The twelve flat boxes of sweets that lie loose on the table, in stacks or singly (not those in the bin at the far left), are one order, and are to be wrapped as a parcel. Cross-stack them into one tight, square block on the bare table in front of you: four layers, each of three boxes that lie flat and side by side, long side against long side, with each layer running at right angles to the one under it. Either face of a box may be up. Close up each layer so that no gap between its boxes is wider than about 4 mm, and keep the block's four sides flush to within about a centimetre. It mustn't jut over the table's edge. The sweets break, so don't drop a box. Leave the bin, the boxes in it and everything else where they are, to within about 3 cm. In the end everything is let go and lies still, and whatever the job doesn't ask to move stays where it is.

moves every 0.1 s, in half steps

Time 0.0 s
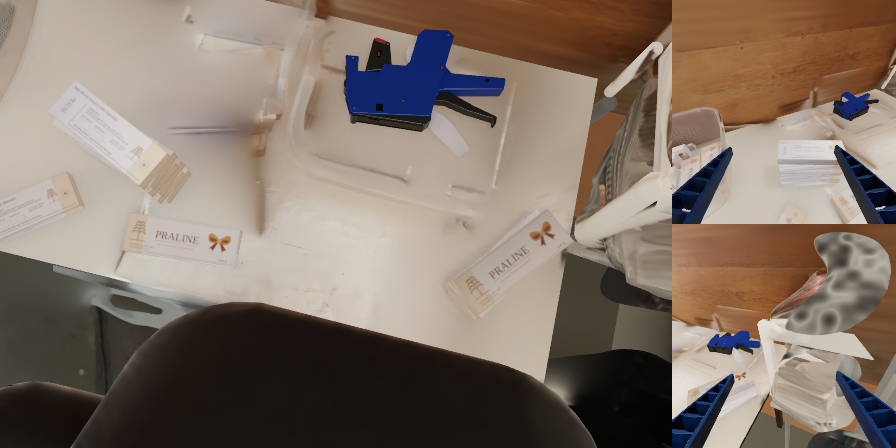C579 R602662254484526595599501516101e551648167 L405661305556525579581502441101e405645200

R484514506489496489500 L502502504498500504500
R469528513480494478500 L505504508497502508500
R440548524472486461495 L509508513493504515500e469474489
R419564531464478447495e474474459 L512510517492504519500e463468490
R415558533469472449494e491468453 L520518520491508525500
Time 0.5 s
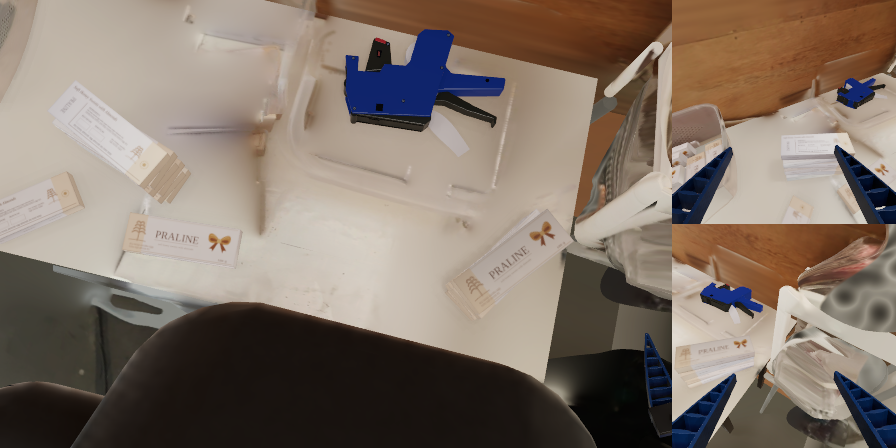C579 R591673259488552585592474529096e547646163 L407663308554536576579509439101e399641200

R418558525469468455500 L521518528491510529500
R428552528474468459495 L533524543490516543493
R431544531476466460500e538492496 L544534554490524557493
R431544533474458459495e569492503 L554536557488534562492
R429548530470452459500 L554538555487540564495
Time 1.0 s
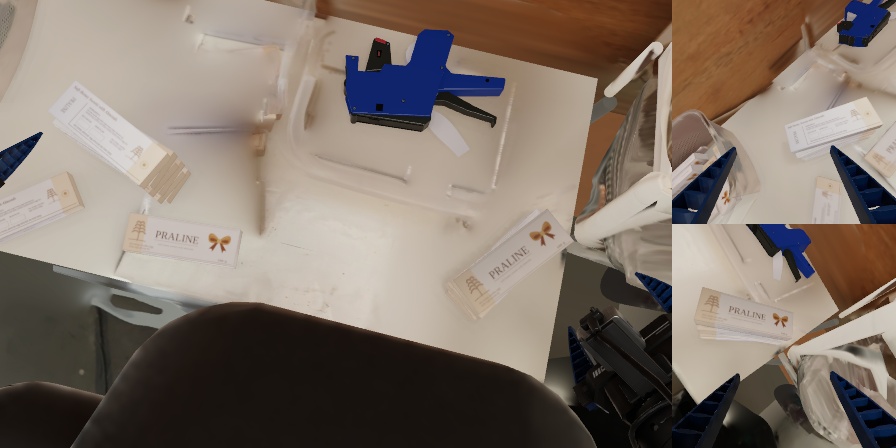C579 R574688266491578562562455565089e555644163 L415673320543568560555534423092e386635215

R431544533470446459494 L553540545487548564493
R434540539470440459495e608516589 L554540537484554562494
R445532536470440465494e617502604 L545536525483552554493
R457528529471440469500 L538528516485552546495e481430631
R471520527475446474494 L529528505484548540493e492428613
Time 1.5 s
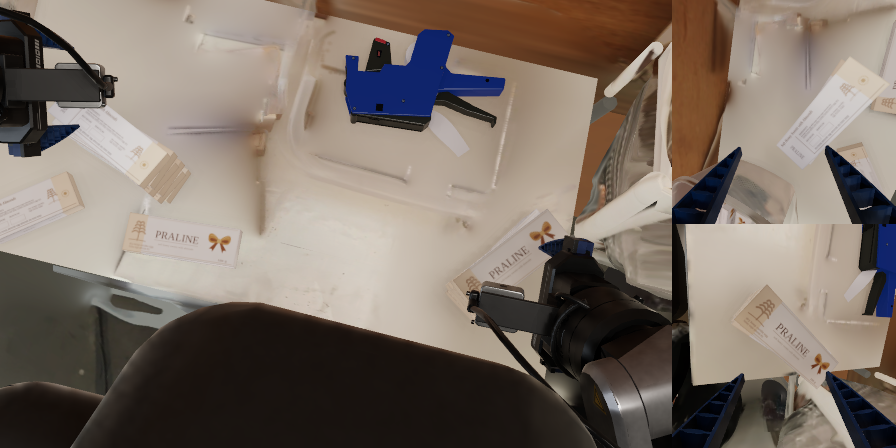C579 R560698273493594534506467594080e580645187 L427683326524592532495534406082e378623249

R478516524478450478500 L522526498484546536495
R490514521478450480495 L523522488481546530495
R494510521476450482500e559432623 L521518486481544528500
R498506520476448484500e541432622 L518518480481546526494e529470569
R502502524476444484500 L519520474478548522495e529470563
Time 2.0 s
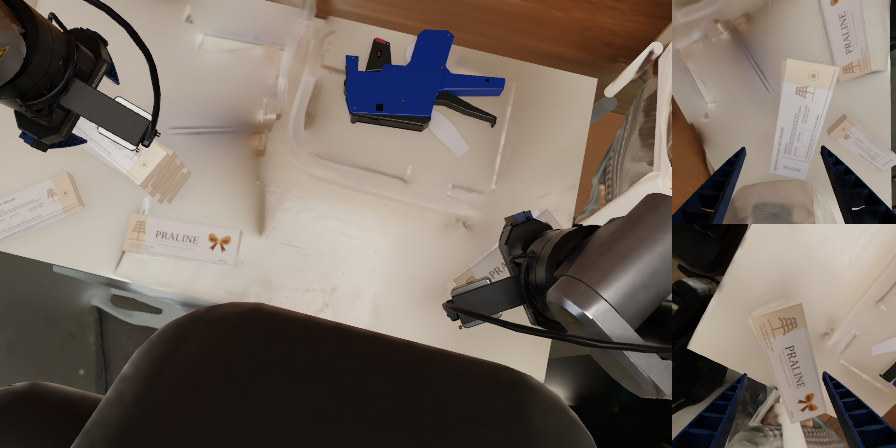C579 R556702276497600509457491590075e597630216 L432689321506600507449510415073e384617268

R504498522481458490500 L506512479484534518500
R506496517487472493500 L506508483489522509500
R505498508494486497500 L503504490494512505500
R504500502 Le501488506
R502500498
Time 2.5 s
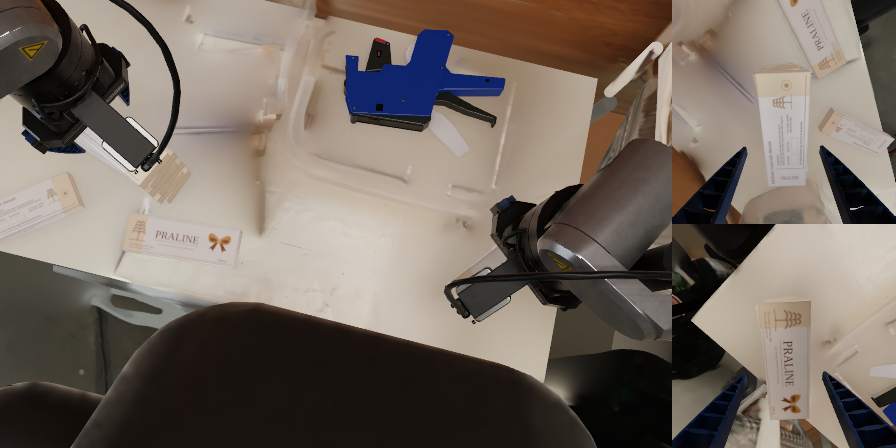C579 R556701279500600501442499581075e597625228 L432691318500600500436500423072e387614274

hold
hold
hold
L498518500500498500500
L494540499500496500500
L493546495
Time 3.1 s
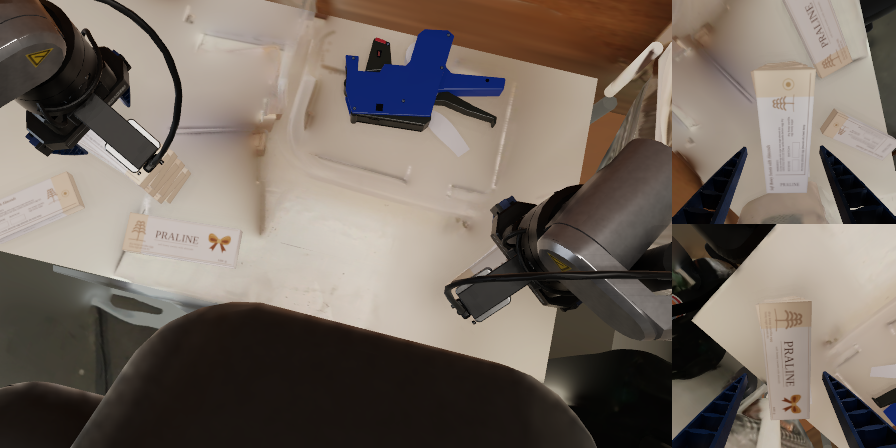C579 R556701279500600500442500581075e597625228 L432695318500600501438500422072e387615274

L497540494e501490506
L502522498500500500471e499474512
L494506501500500502471
L498500502500500500460
L498500500500500500460
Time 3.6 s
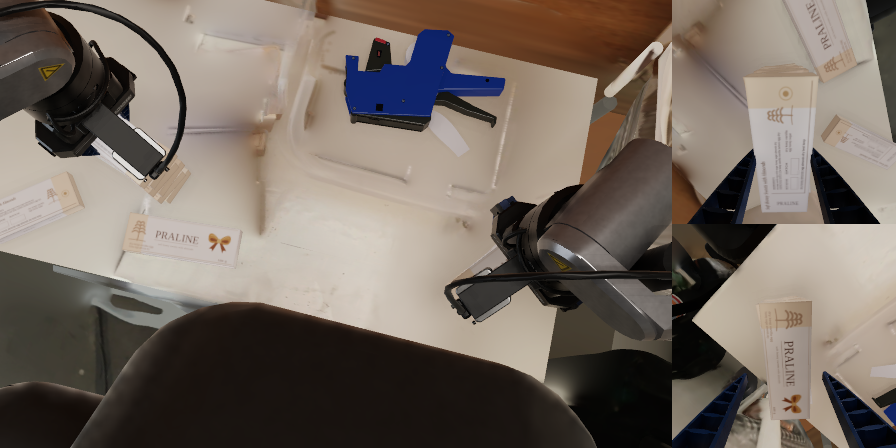C579 R556701279500600500442500581075e597625228 L432699318500600500438500422050e388613275

L516480496500498500460e502470516
L531464493500496500460e506460523
L571460489502490500490
L600468480500484500490
L624482475500486498490
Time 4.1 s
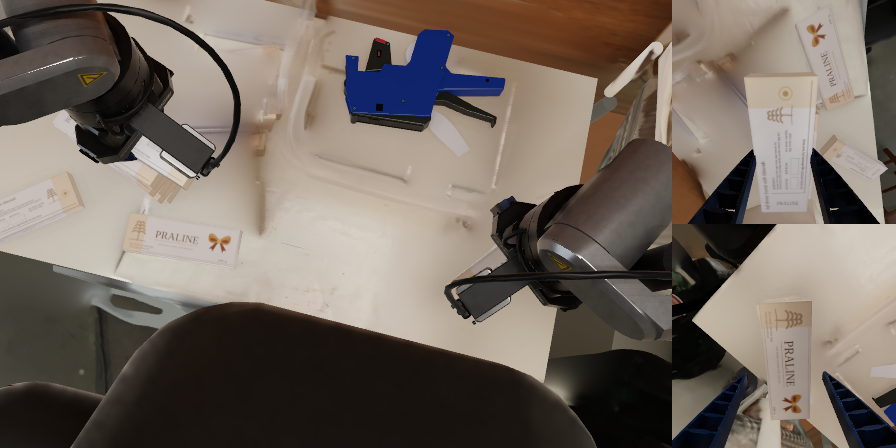C579 R556701279500600500442500581075e597625228 L448692314500600500448500415050e395611282

L622492475502486500490e580518550
L624504471500486500490e590516549
L624510473500486500490
L624522473500484500490
L622530473500484500490
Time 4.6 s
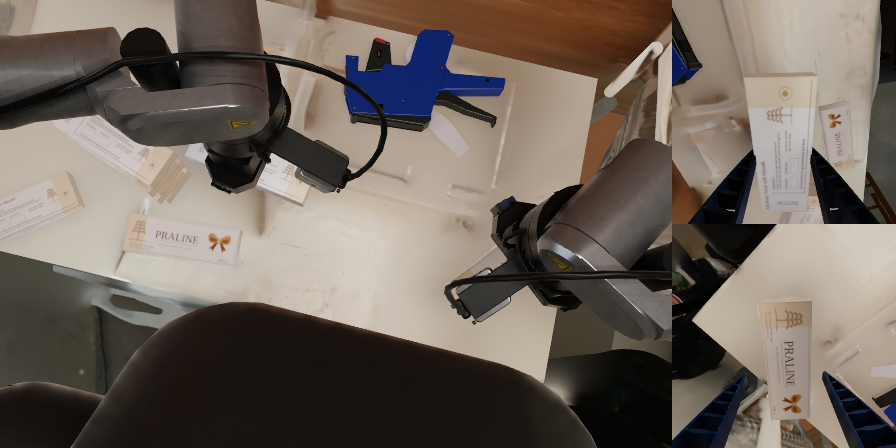C579 R556701279500600500442500581075e597625228 L480695306500600500463500407050e419618292

L614546474500484500490
L610558474500484500490e609520503
L590580477500488500490e598520494
L573592484502492502490
L537580488500494502490
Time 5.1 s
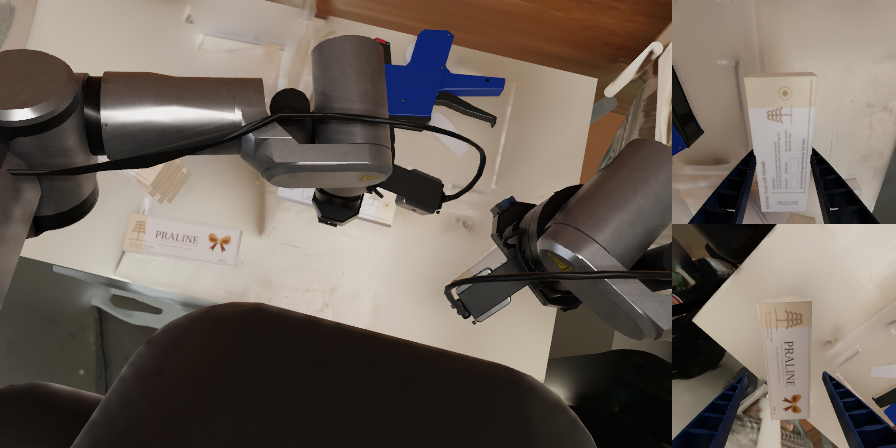C579 R556701279500600500442500581075e597625228 L504714301500600500474500403050e444625291

L517558490
L502530500e514500499
L502510496e506492503
hold
hold
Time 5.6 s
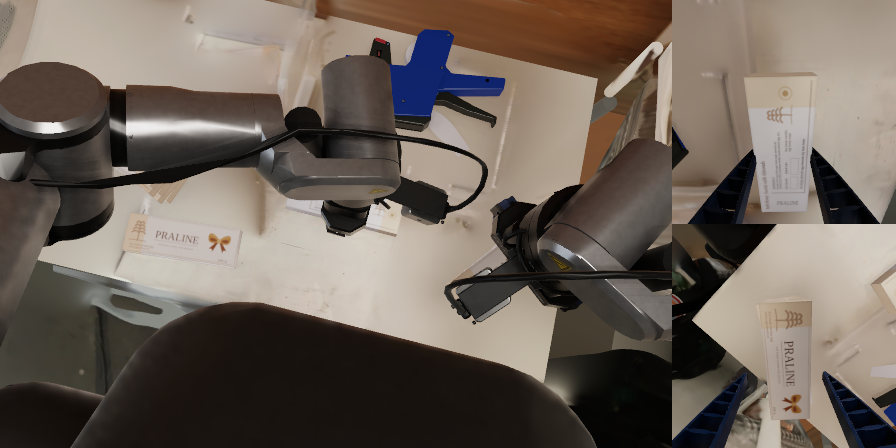C579 R556701279500600500442500581075e597625228 L505719300500600500475500403049e447627289

hold
L500512502500498500504
L502524502
R501516506500498500500 L502528498
R501532510500494500500e502482520 L502526496
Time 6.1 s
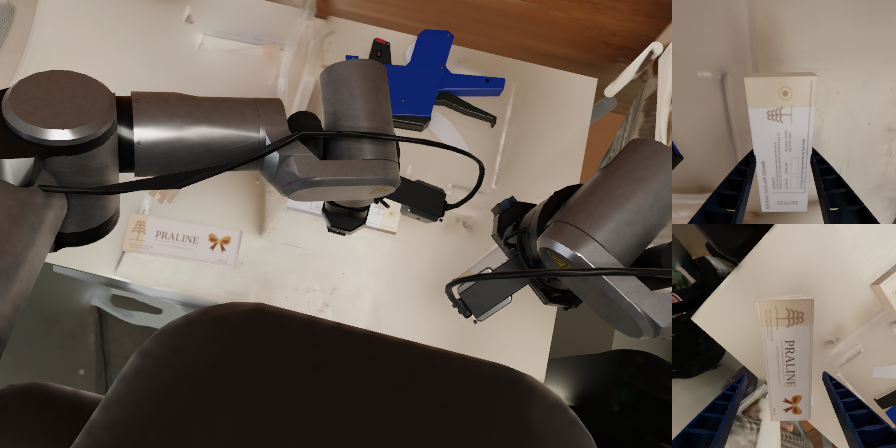C579 R556703279500600500441500581075e597625228 L505724301500600500476500403050e448628288

R499538506e502480522 L500520496e510496501
R506534503 L502516496e510492503
R502520502500500500468 L500506500500502500521
R496508500500500500468 L500504498502500500521
R496502500500500500460e506474517 L500492498500500500513
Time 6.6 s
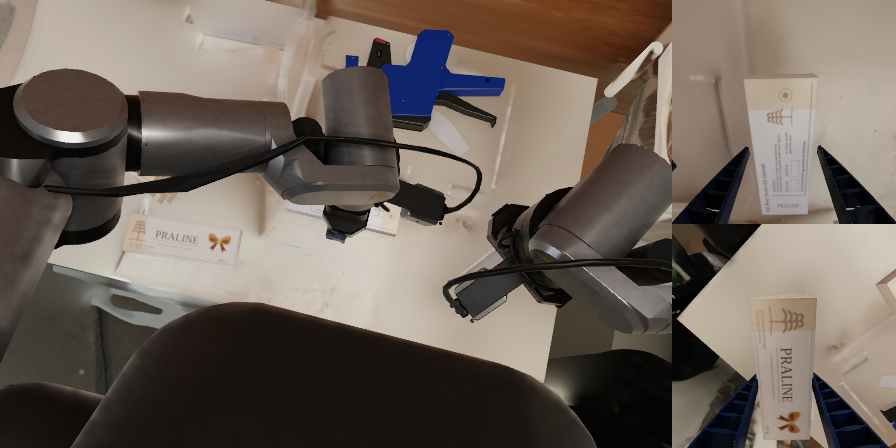C579 R557709280500600500440500580050e597622230 L505726301500600500476500403069e449627289

R496502500500500500460e508468521 L500484498
R498496500500500500460 L494462501
R496490502500502500460 L492446501500502500500
R488488503500504500490 L465426510500508500500e453446535
R483486506502506502490e500472522 L437412515500512500500e428430540
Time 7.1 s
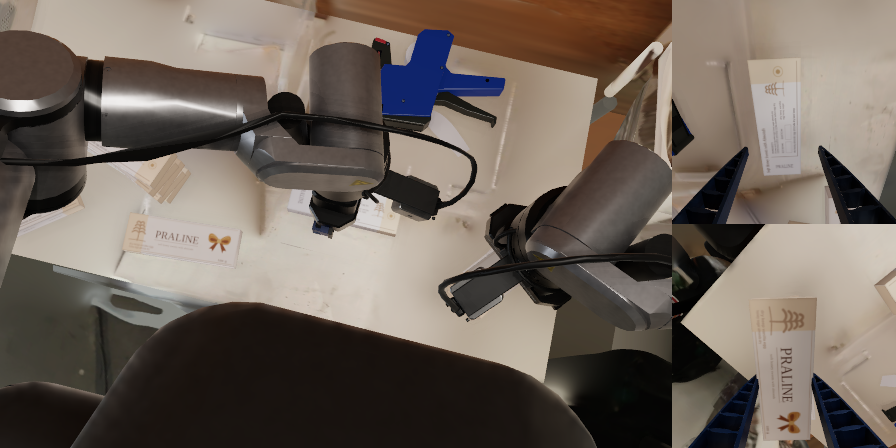C579 R555708279500600499442501582049e597619233 L500712301500600499472500404070e441620293

R477486506502508502490e499470528 L408422528502514502500
R481488506500508500490 L398438525502516500500
R470490505500512500490 L390454526500516500500
R460490504500516500490 L386464524500518500500
R441490508502522502490e475492545 L384472524500518500500
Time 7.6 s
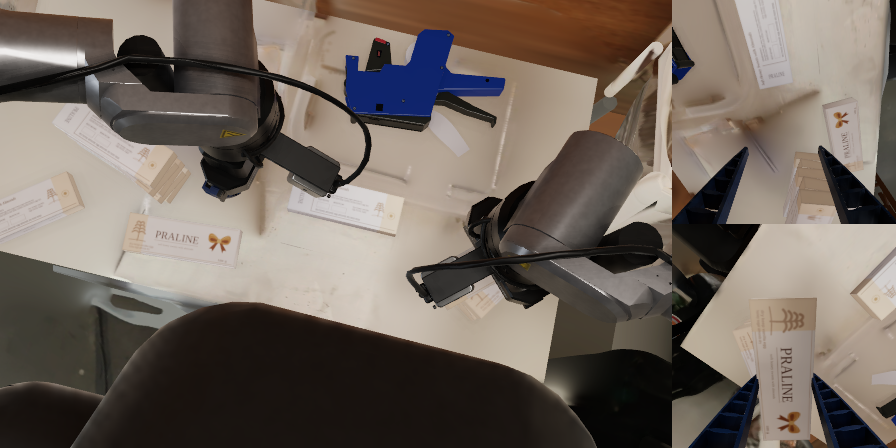C579 R548705280500600499454501589049e594618239 L472698309500600501457501410070e415605295

R425490512502530502490e464492556 L382478524498518500500e407452472
R417492513500530500490 L382486526500516500500
R417498511500532500490 L380490525500516502500
R415502513502536500490 L381496520498516502500
R413506511500536500490e435504553 L386502522500516500500
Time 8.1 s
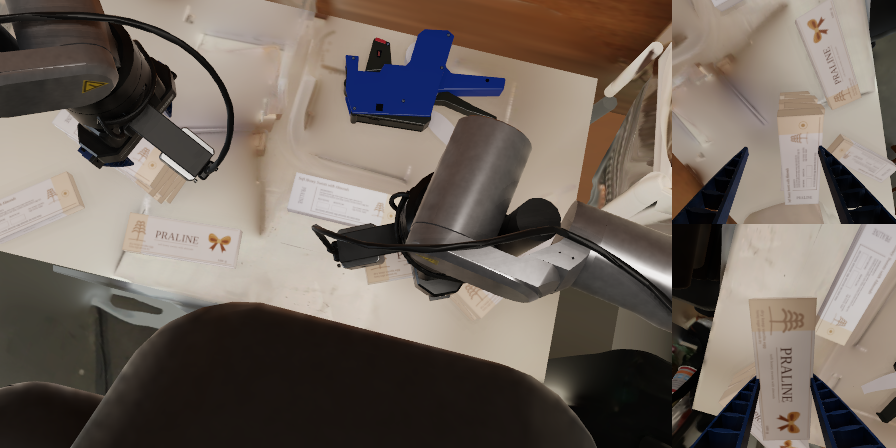C579 R527705282500600499486501599047e581623251 L442695316500600501441501419070e395595286

R407512514500538502460e427500554 L413508517500510500500
R409516515502538500460 L441510508498504502500
R407532512502538498460 L474508503e489510489
R407548510500538498490 L490504499e493510493
R440548504500524500490e436504523
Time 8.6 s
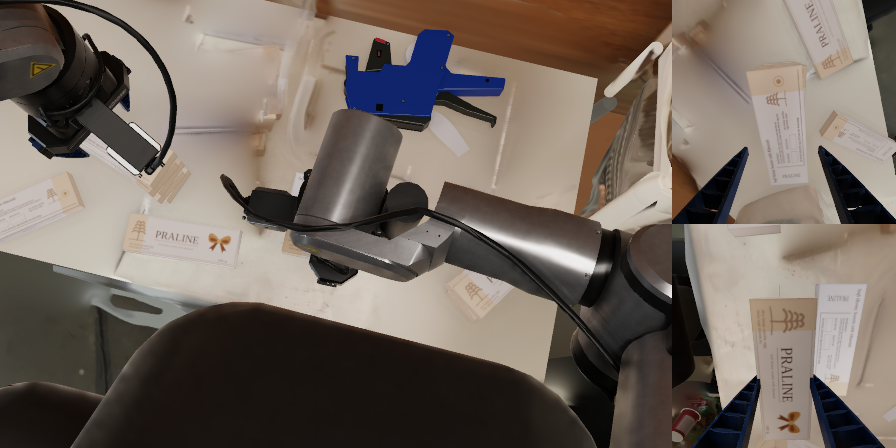C579 R503712285499600499522501598046e561628259 L431696318500600501438500421070e389594282

R474544503500510500490e468488519
R501524508
R503506506
R502500504
R502500504
R505500506
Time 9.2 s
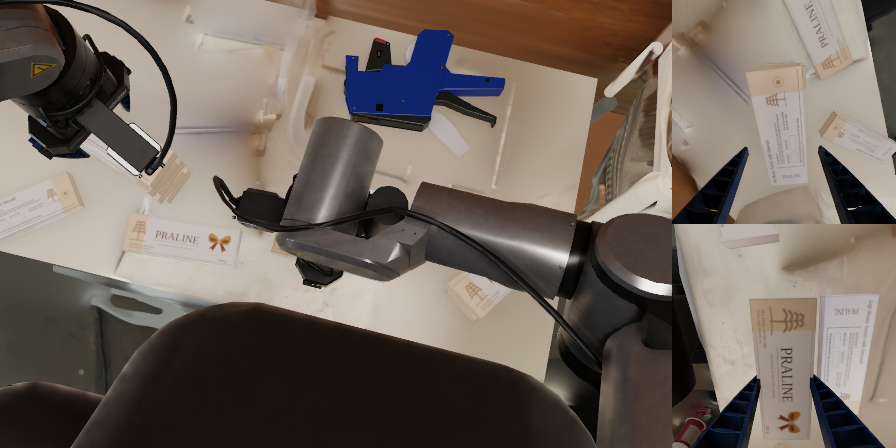C579 R501717285499600499525501597046e557628261 L431696318500600500438500421070e389594282

R505500506
R502500504
hold
hold
hold
